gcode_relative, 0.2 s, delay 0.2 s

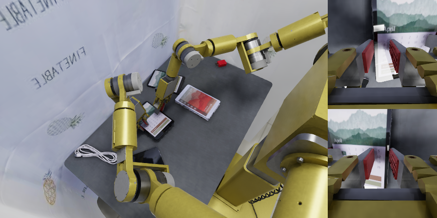R 518 21 42, 9 31 -95, -8 -95 -32, 26. L 525 136 45, -9 -22 -97, -8 -97 23, 26. Camera 187 444 876, 32 -44 -84, -82 -58 0

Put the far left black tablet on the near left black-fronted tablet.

T1 G91 G1 X-5.2 Y8.4 Z1.0 A1.2 B0.1 C0.4 S24.0
T2 G91 G1 X-6.8 Y7.6 Z-0.1 A0.0 B0.0 C0.0 S24.0
